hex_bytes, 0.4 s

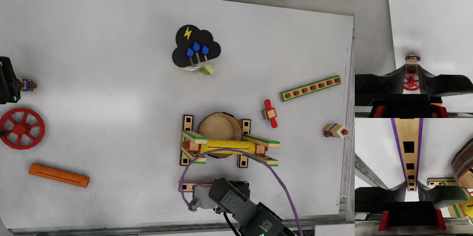R 285 663 -259, 0 100 -1, 7 1 100, 31. L -311 619 57, 1 87 49, 100 0 -2, 31. Camera 702, 16 98 -6, 99 -16 0

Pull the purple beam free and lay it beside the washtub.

7F67FB85F800800800C798007FC807800800800C5B
